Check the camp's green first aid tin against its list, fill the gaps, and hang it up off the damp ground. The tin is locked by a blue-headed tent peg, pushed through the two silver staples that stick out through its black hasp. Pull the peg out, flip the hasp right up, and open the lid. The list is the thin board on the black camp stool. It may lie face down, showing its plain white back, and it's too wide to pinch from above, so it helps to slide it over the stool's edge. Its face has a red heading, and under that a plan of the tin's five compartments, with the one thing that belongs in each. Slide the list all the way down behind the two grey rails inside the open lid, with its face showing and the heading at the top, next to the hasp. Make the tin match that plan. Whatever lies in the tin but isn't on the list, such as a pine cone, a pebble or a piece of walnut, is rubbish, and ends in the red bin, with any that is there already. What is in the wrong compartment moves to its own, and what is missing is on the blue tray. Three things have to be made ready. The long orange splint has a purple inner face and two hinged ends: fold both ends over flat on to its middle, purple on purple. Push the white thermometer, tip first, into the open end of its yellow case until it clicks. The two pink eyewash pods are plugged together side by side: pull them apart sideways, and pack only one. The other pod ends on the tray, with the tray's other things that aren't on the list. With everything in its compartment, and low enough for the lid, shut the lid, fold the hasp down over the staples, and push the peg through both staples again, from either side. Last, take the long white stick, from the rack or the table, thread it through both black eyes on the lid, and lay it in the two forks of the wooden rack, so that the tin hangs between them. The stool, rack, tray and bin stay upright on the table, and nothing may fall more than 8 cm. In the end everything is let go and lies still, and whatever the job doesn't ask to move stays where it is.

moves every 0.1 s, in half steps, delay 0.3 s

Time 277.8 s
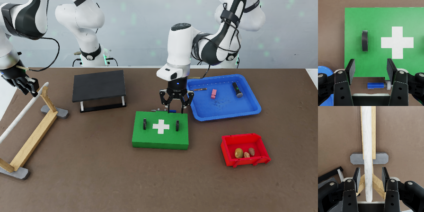C553 R373666387499600501404499529039e397571500 L519687379498593462400500505055e590577484

R500520500
R500522500
R500518500
R498516500
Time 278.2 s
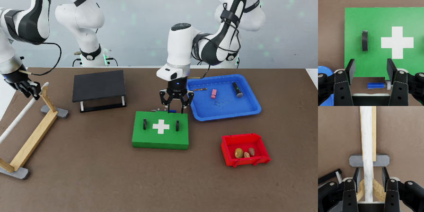C553 R372670387499600502404498529039e397571499 L519687379498593462400500505055e590577484

R498514500
R498510498
R498508498
R498506498
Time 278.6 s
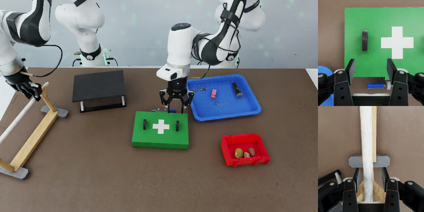C553 R373672387499600502404498529039e397571498 L519687379498593462400500505055e590577484

R498504500
R498504500
hold
hold
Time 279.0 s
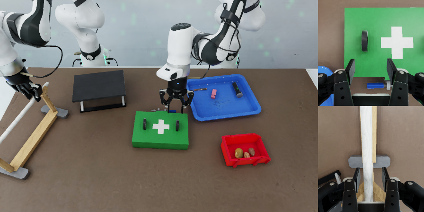C553 R373673387499600501404499529039e397571498 L519687379498593462400500505055e590577484

hold
hold
hold
hold
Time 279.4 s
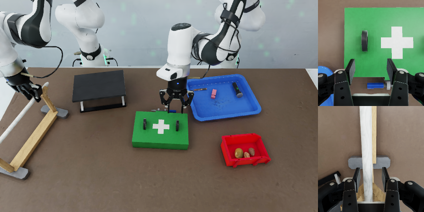C553 R372674387499600501404499529039e397571498 L519687379498593462400500505055e590577484

R500498502498500500460
R500498502498500500460
R500498502500500500462
R500498504500500500479
R500498504500500500485
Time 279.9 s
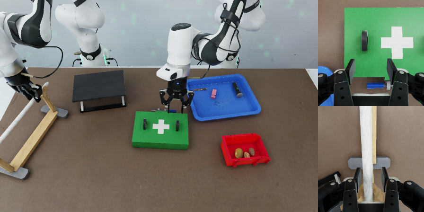C553 R372674387499600500404499529029e397571498 L519687379498593462400500505055e590577484

R500498504500500500485
R500498504500500500485
R500498504
R500498504
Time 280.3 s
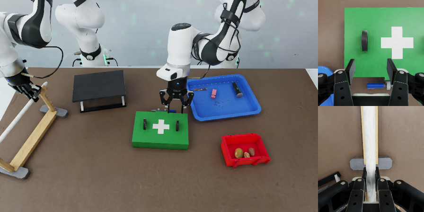C553 R372674387499600500404499529015e397571498 L519687379498593462400500505055e590577484

R500498504
R500498504
R500490502
R500482502
R500462502
R502446502
R506426498502496500490
R508412494502492500490
R518416488502476500490
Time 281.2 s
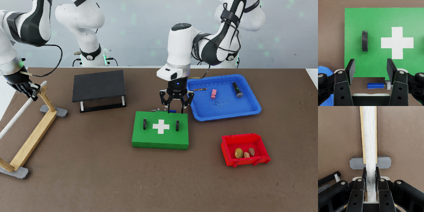C553 R372672387499600500404499529015e397571500 L519687379498593462400500505055e590577484

R526424484502462500490
R538444478502442500490 L500508500
R546458475504428500490 L500514500
R550472473504420500490 L500528498
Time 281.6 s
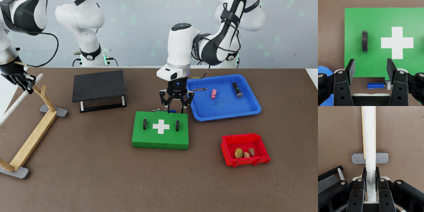C553 R372661388499600499403499526015e398570503 L519687379498593462400500505055e590577484

R552478473504416500490 L500542498
R552484473504414500490 L498550494
R550488473506414500490 L500554492
R550494471506414500490 L500546490
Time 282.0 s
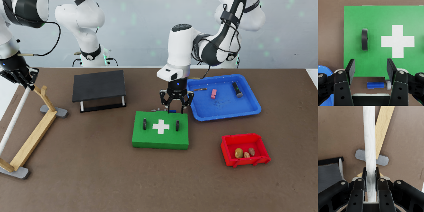C553 R378655386499600498400498494015e398570504 L519688380498593463400500505055e590577484

R550500469506414500490 L500538490
R548510467506414500490 L502528490
R548518465504414500490 L502524490
R549528461504414500490 L502522490
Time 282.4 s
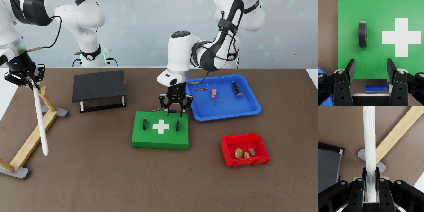C553 R385654384498600498411498454015e398570504 L518696381497593463400499505055e589579481

R549536457504414500490 L502524490
R549558457504414498490 L502530492
R547578457502416498490 L502538492
R545610461502424498490 L502548494
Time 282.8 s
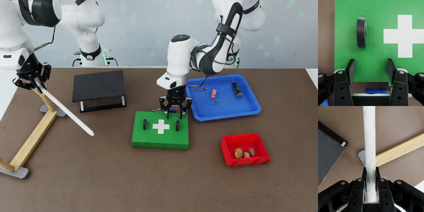C553 R391655383498600498437497422015e398570503 L518699380497593463400499505055e588580479

R542634467502432496490 L502556494
R536648472504448496490 L502558496
R530654476504460496490 L504562496
R530640478504474496490 L504562496
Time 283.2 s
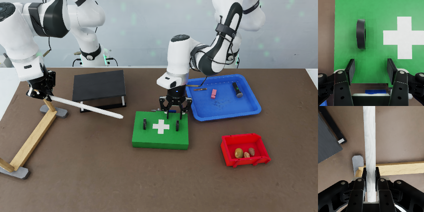C553 R396665379498600498472497404015e398571498 L518699380497592461400499505055e588580479

R530624480502482494490 L504562498
R536590480502488494490 L504562498506500498500
R542564481502490494490 L504562498506500498500
R544536481502492494490 L504562498506500498500
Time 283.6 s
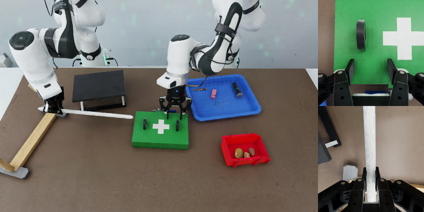C553 R398686378497600498489498401015e399572490 L518699379497592460400499505055e588580479

R542520481500494494490 L504562498506500498500
R536514482500494494490 L504562498506500498500
R532512482500496494490 L504562498506500498500
R528512484502498494490 L504562498506500498500
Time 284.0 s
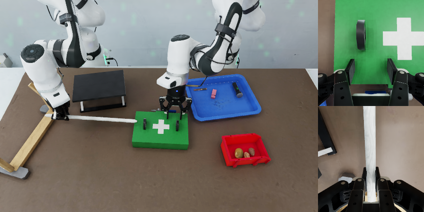C553 R401695378497600499493499400015e400574485 L518699379497592460400499505055e588580479

R526512484502498494490 L504562498506500498500
R524512486502498494490 L504562498506500498500
R524512486502498494490 L504562498506500498500
R524512486502498494490 L504562498506500498500
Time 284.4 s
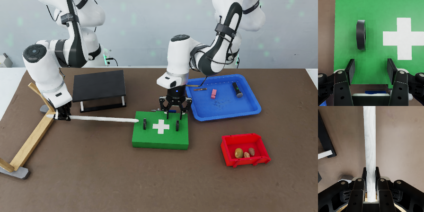C553 R403695377497600498494498400015e400574485 L518699379497592460400499505055e588580479

R524512486502498494490 L504562498506500498500
R522512484 L504562498506500498500
R514510484 L504562498506500498500
R506506484 L504562498506500498500
R500504490 L504562498506500498500
R498500494 L504562498506500498500
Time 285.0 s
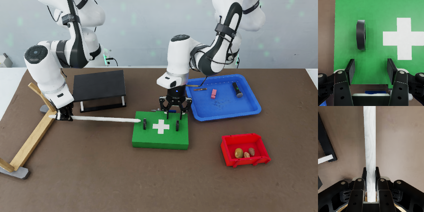C553 R405696377499600499494499400015e400574484 L518699379497592460400499505055e588580479

L504562498506500498500
R498496504 L504562498506500498500
R498496504 L504562498506500498500
R498496506 L504562498506500498500
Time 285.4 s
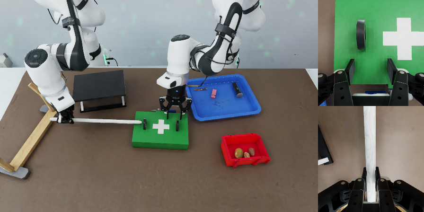C553 R406697375500600499495499400015e401575481 L518699379497592460400499505055e588580479

R498496506 L504562498506500498500
R498496506 L504562498506500498500
R498496506 L504562498506500498500
R498496506 L504562498506500498500
R498496506 L504562498506500498500
R498496506 L504562498506500498500
R498496506 L504562498506500498500
R498496506 L504562498506500498500
R500496506 L504562498506500498500
R500498506 L504562498506500498500
R500500506 L504562498506500498500
R500502506 L504562498506500498500
R500502504 L504562498506500498500
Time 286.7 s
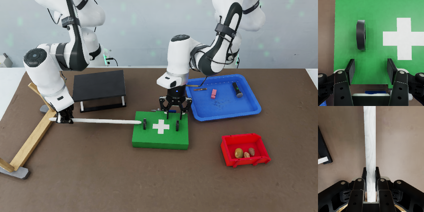C553 R406696375500600499494499400015e401575482 L518699379497592460400499505055e588580479

L504562498506500498500
L504562498506500498500
L504562498506500498500
L504562498506500498500
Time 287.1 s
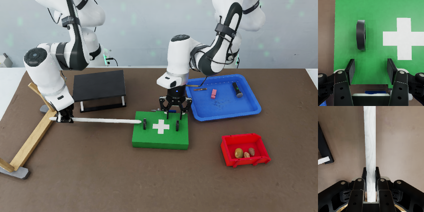C553 R406696376500600499495499400015e401574482 L518699379497592460400499505055e588580479

L504562498506500498500
L504562498506500498500
R502500496 L504562498506500496500
R502502496 L504562498506500496500
R502502494500502502490 L504562498506500496500
R504504494 L504562498506500496500
R504504494 L504562498506500496500
R504504492 L504562498506500496500
R506504492 L504562498506500496500
R508504492 L504562498506500496500
R512504492 L504562498506500496500
R516504492 L504562498506500496500
R520504492 L504562498506500496500
R522504490 L504562498506500496500
R522504490 L504562498506500496500
R522504490500506502490 L504562498506500496500
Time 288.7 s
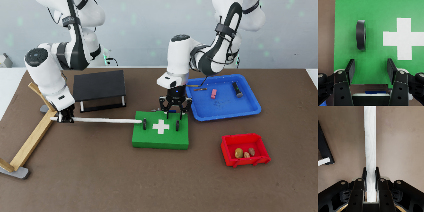C553 R407696376500600499495499400015e401574482 L518699379497592460400499505055e588580479

R522504490500508502490 L504562498506500496500
R526504488500508502490 L504562498506500496500
R528504488500508502490 L504562498506500496500
R530504488500506502490 L504562498506500496500
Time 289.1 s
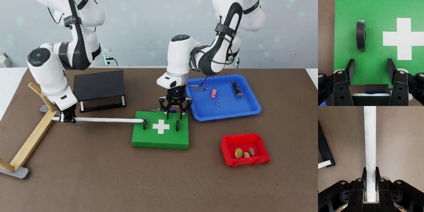C553 R408696376500600499496499400015e401574482 L518699379497592460400499505055e588580479

R530504486500506502490 L504562498506500496500
R530504486500506502490 L504562498506500496500
R530504486500506502490 L504562498506500496500
R530504486500506502490 L504562498506500496500
R530502486500506502490 L504562498506500496500
R530502486500506502490 L504562498506500496500
R530502484500506502490 L504562498506500496500
R530502484 L504562498506500496500
R526502484 L504562498506500496500
R520504486 L504562498506500496500
R514504486 L504562498506500496500
R508504488 L504562498506500496500
R502504488 L504562498506500496500
R500504488 L504562498506500496500
R496504488 L504562498506500496500
R490504490 L504562498506500496500
R490504490 L504562498506500496500
R492504490 L504562498506500496500
R494504490 L504562498506500496500
R496504490 L504562498506500496500
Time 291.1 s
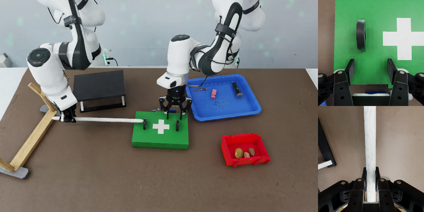C553 R408696377500600500495500400015e401574482 L518699379497592460400499505055e588580479

R496504490 L504562498506500496500
R496504490 L504562498506500496500
R496504490 L504562498506500496500
R496504490 L504562498506500496500
R498504490 L504562498506500496500
R500504490 L504562498506500496500
R500506492 L504562498506500496500
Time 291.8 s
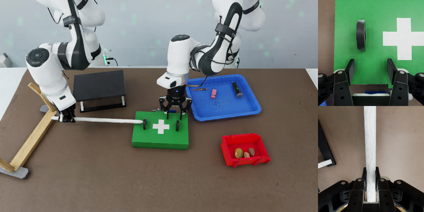C553 R407696376500600500494500400015e401574482 L518699379497592460400499505055e588580479

R500506494 L504562498506500496500
R500506496 L504562498506500496500
R500504496 L504562498506500496500
L504562498506500496500
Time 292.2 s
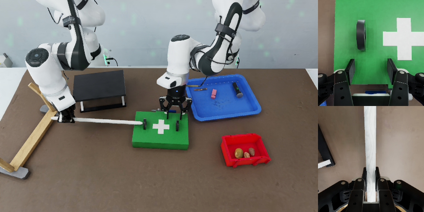C553 R407696376500600500492500400015e401575482 L518699379497592460400499505055e588580479

L504562498506500496500
L504562498506500496500
L504562498506500496500
L504562498506500496500
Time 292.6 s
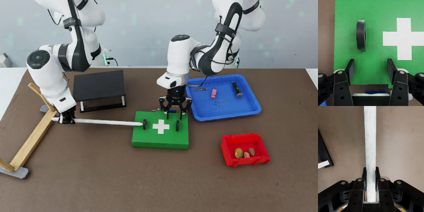C553 R407697375499600500493500400015e401575481 L518699379497592460400499505055e588580479

L504562498506500496500
R502498502 L504562498506500496500
R504498502 L504562498506500496500
R510498500 L504562498506500496500
R514498500 L504562498506500496500
R518498500 L504562498506500496500
R518498498 L504562498506500496500
R518498498 L504562498506500496500
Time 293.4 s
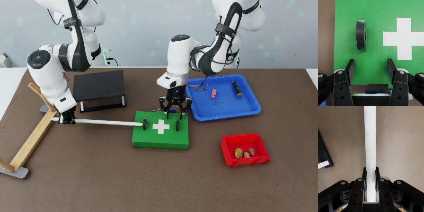C553 R408697375499600500493500400015e401575481 L518699379497592460400499505055e588580479

R518498498 L504562498506500496500
R516498498 L504562498506500496500
R516500498 L504562498506500496500
R512500498 L504562498506500496500
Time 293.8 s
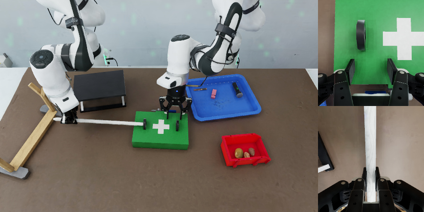C553 R410697375499600500493500400015e402575481 L518699379497592460400499505055e588580479

R510500498 L504562498506500496500
R508500498 L504562498506500496500
R506500498 L504562498506500496500
R506500498 L504562498506500496500
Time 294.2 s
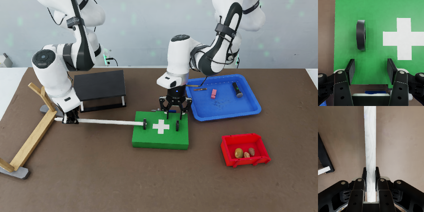C553 R411697375499600500493500400015e402575481 L518699379497592460400499505055e588580479

L504562498506500496500
L504562498506500496500
L504562498506500496500
R496502500 L504562498506500496500
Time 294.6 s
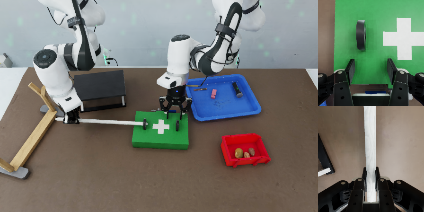C553 R412697375499600500493499400015e402575481 L518699379497592460400499505055e588580479

R496500500 L504562498506500496500
R496500500 L504562498506500496500
R496500500 L504562498506500496500
L504562498506500496500
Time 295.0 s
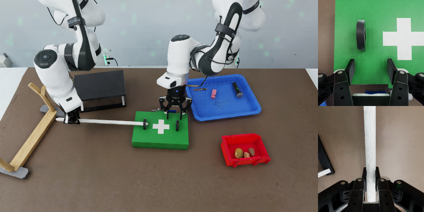C553 R413697375499600500493499400015e402575480 L518699379497592460400499505055e588580479

L504562498506500496500
L504562498506500496500
L504562498506500496500
L504562498506500496500
